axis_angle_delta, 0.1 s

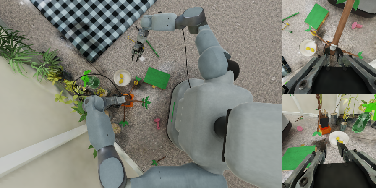R 400 -359 201, 22 83 -52, 97 -26 0, 33. L 416 -38 306, -38 -15 -91, -37 93 0, 14. Camera 286 -44 1251, 2 -6 -100, -99 -15 -1

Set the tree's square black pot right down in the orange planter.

right position: 0.0 0.0 0.0; rotation: 0.23 0.37 -0.90 0.1; gripper: 3.2
left position: -0.1 0.2 -1.3; rotation: 0.81 -0.57 0.13 0.5; gripper: 0.0
